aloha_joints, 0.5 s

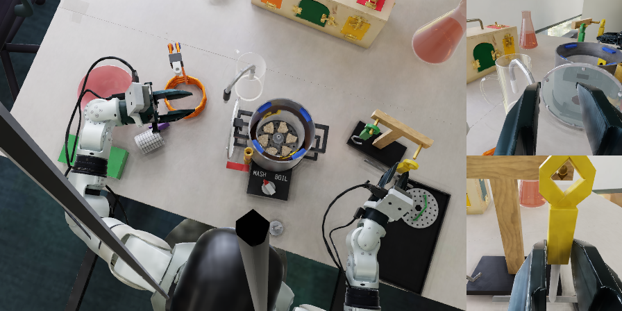R joints -4 -38 10 -14 36 2 -27, 344 -241 99, 99 -15 -5, -15 -99 -2, 16. L joints -12 55 13 12 -50 5 -72, 295 207 160, 53 -85 0, -85 -53 0, 29. Camera 87 24 936, 18 7 -98, 38 -92 0
[-0.217, 0.958, 0.223, 0.215, -0.871, 0.080, -1.260, 0.35, -0.071, -0.671, 0.174, -0.240, 0.633, 0.027, -0.464, 0.19]

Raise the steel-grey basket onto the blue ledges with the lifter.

[-0.337, 1.091, 0.160, -0.098, -1.004, 0.354, -1.207, 0.36, 0.052, -0.895, 0.115, -0.482, 0.805, 0.068, -0.210, 0.00]
